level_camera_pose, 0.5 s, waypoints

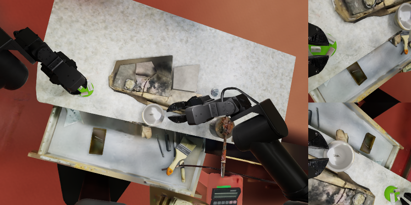R 244 746 -20, -48 87 -12, -24 0 97, 17. L -77 793 71, 35 87 -35, -69 -1 -73, 18. Camera 860, 23 97 3, 97 -23 0
R561687245452587488476500597017 L481698268535587465431499427018

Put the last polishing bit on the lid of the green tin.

R561687245451587488476500597018 L481679268536587466432500426030
